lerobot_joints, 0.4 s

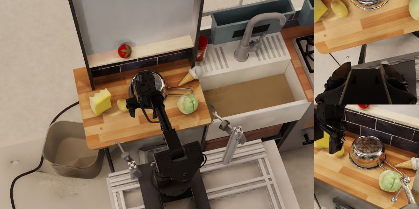R joints 5 -19 36 7 79 18, 185 41 155, -14 8 -99, -26 -96 -4, 49. Camera -360 126 1360, 42 -9 -90, -22 -98 0
{"j1.pos": 4.5, "j2.pos": -18.6, "j3.pos": 36.2, "j4.pos": 6.5, "j5.pos": 79.3, "j6.pos": 18.3, "grip.pos": 100}

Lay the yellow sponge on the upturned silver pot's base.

{"j1.pos": 1.0, "j2.pos": -6.6, "j3.pos": 27.4, "j4.pos": 16.4, "j5.pos": 81.3, "j6.pos": 26.6, "grip.pos": 100}
